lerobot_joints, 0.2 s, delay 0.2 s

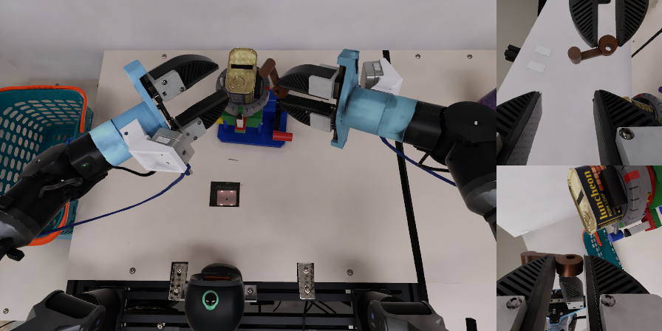R joints -1 83 -59 80 58 3, 360 -83 266, 45 83 -33, -38 -15 -91, 26. L joints -18 79 -46 61 -42 16, 354 30 299, 60 -80 -5, -33 -19 -93, 47. Camera 109 -27 685, 29 1 -96, 1 -100 -1
{"right_j1.pos": -1.0, "right_j2.pos": 83.1, "right_j3.pos": -58.5, "right_j4.pos": 79.6, "right_j5.pos": 57.8, "right_j6.pos": 2.7, "right_grip.pos": 28, "left_j1.pos": -17.5, "left_j2.pos": 78.6, "left_j3.pos": -46.1, "left_j4.pos": 61.2, "left_j5.pos": -42.4, "left_j6.pos": 16.4, "left_grip.pos": 50}

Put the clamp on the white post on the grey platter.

{"right_j1.pos": -1.5, "right_j2.pos": 82.4, "right_j3.pos": -58.7, "right_j4.pos": 80.1, "right_j5.pos": 58.5, "right_j6.pos": 2.5, "right_grip.pos": 0, "left_j1.pos": -14.3, "left_j2.pos": 84.9, "left_j3.pos": -55.6, "left_j4.pos": 74.9, "left_j5.pos": -52.9, "left_j6.pos": 8.7, "left_grip.pos": 49}
